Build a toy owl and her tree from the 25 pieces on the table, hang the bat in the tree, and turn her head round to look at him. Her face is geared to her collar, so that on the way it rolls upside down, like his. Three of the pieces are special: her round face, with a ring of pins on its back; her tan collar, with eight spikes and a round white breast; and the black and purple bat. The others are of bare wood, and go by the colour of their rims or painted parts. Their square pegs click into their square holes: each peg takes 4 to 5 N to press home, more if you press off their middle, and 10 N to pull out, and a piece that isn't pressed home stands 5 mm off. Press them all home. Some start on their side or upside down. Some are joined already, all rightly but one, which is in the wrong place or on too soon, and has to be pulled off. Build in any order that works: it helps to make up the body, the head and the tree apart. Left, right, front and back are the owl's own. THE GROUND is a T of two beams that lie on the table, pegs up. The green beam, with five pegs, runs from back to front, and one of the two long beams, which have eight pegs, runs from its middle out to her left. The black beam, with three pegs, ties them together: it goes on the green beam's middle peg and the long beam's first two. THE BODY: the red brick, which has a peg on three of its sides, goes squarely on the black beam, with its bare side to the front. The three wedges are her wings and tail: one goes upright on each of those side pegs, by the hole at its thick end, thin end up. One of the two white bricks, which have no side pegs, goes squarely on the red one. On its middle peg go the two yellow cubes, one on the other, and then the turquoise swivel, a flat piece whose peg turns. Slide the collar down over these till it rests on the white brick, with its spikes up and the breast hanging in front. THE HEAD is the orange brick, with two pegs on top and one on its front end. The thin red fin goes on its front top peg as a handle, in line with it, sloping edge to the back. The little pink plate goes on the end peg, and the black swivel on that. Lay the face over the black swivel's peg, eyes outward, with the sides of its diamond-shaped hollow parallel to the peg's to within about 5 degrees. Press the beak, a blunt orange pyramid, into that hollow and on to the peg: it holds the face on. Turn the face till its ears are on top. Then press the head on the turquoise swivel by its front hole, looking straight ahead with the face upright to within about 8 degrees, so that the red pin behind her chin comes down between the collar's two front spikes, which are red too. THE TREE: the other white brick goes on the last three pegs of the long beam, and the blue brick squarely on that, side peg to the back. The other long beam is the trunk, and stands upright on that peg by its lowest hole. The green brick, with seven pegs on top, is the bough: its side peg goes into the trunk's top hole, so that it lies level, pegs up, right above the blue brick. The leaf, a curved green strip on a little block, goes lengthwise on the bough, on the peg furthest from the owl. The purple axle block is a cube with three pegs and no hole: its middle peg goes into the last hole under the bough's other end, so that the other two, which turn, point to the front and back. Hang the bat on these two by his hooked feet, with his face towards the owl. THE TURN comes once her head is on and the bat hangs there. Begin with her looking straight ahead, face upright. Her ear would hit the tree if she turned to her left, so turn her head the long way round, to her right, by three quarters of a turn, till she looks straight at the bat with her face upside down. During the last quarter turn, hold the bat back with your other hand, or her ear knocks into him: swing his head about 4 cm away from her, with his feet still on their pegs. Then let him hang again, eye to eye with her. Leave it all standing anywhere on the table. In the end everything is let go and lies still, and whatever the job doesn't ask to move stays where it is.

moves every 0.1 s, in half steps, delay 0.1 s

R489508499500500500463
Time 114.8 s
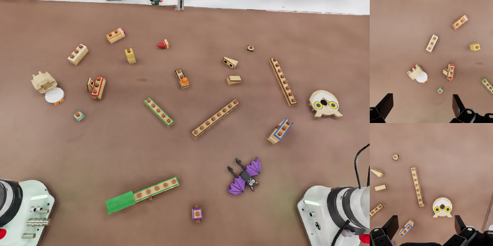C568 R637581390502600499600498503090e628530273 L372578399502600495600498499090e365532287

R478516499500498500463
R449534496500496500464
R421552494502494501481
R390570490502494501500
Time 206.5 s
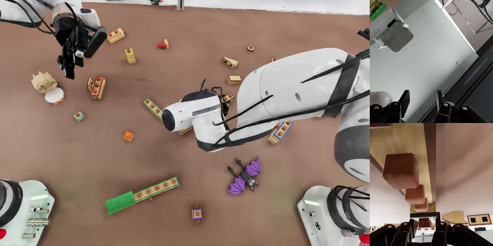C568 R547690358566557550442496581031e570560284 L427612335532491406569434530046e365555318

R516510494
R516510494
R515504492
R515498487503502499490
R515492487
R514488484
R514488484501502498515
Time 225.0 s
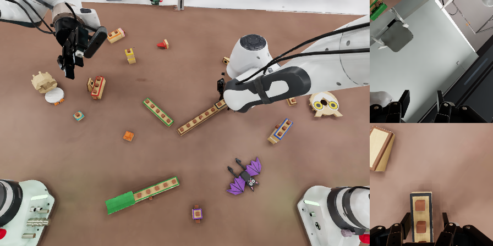C568 R546694354501600499556499417053e592545287 L427612335532491406569434530046e365555318

R495510506
R498502504
hold
R501494498500500500460
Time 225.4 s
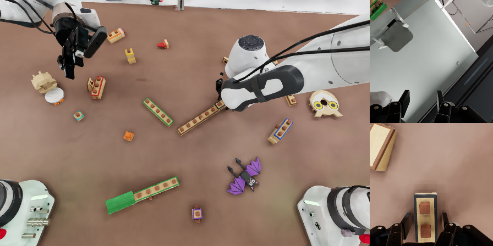C568 R545697356500600499557499418053e590546289 L427612335532491406569434530046e365555318

R502494496500500500460
R502494496500500500460
R502494496500500500465
R502494496500500500468
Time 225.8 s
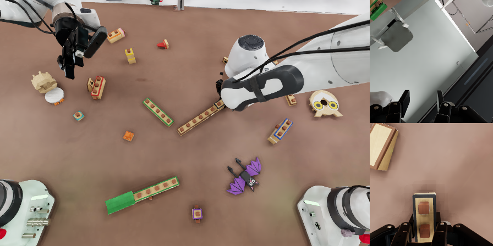C568 R545696356500600499557499418032e590546289 L427612335532491406569434530046e365555318

R502494496500500500468
R502494496500500500468
R502494496
R502494496
R503496495
R503496495
R503498495
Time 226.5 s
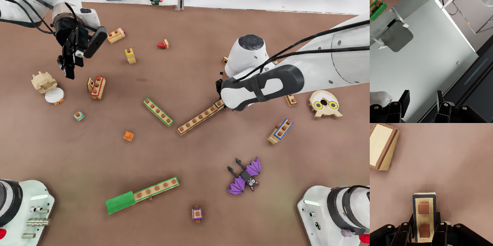C568 R545696356500600499557500418032e591546289 L427612335532491406569434530046e365555318

R503498495
R503500495
R502500496
hold
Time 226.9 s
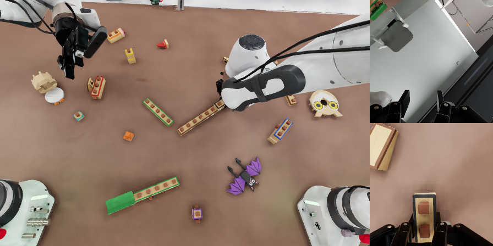C568 R545696356500600499557499418032e591546289 L427612335532491406569434530046e365555318

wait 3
R501496503
R501490503
R502478501
R502466501
R499456502501496498490
